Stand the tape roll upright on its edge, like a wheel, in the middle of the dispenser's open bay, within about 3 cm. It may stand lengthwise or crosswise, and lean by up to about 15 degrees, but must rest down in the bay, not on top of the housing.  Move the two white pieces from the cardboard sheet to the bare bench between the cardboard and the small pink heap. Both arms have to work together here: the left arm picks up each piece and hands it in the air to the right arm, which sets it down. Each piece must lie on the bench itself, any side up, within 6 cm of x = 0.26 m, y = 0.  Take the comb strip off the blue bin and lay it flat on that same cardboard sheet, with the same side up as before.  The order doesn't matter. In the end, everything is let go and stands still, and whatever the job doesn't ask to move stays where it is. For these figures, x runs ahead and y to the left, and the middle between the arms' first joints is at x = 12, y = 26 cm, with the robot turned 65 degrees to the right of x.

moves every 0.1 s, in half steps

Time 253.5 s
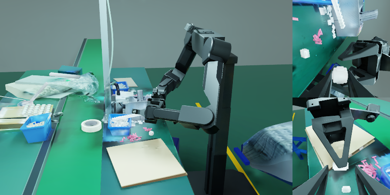C520 R510687678474540412404501529048e543664795 L510687678506544590514411543027e569652589

R500506480
R501504486
R501504494
R502502498
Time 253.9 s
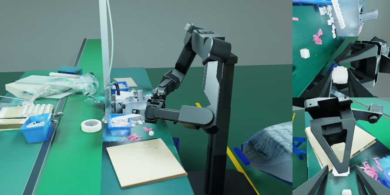C520 R509688676474540412404501529048e543664793 L510687678506544590513411543027e569652589

R504502496500500500467
R504500496500500500467
R504502496500500500480
R504500498500500500490
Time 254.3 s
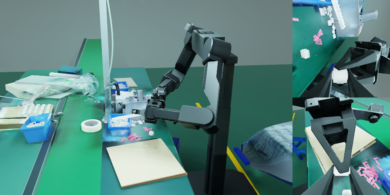C520 R510688676474540412404501529026e543664793 L509687678505544590513411543027e569652589

R504500498500500500490
R504500498500500500490
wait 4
L500502500500500500521
L500502500500500500521
L500500500500500500515
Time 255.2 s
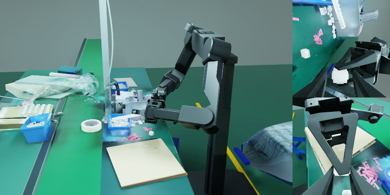C520 R510688676473540412404500529026e543665793 L510687678505544590513411543045e569652589

hold
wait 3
L499494488
L499488476
R501508506 L479478466492494501505
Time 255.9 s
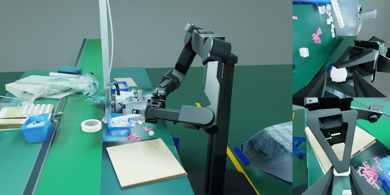C520 R510688676474540412404500529026e543665793 L510686678507543590513410542046e569652589

R505516513 L460472456484488500505
R507538529506500499490 L443468490477488504500
R510558541512500497490 L423464522473486507500
R501560544514502497490 L440466536481492508500
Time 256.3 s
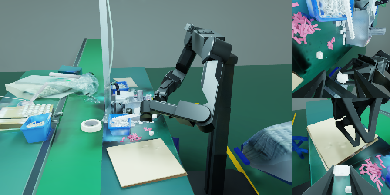C520 R513692678475541412404501528026e544664795 L499684673497559581503419559050e563648588

R502562542523504496490 L452472551483494504500
R504558537529502495490 L443486542476488501500
R507546531523500494490 L445474541483494506500
R506546535525502495490 L449474549481494506500
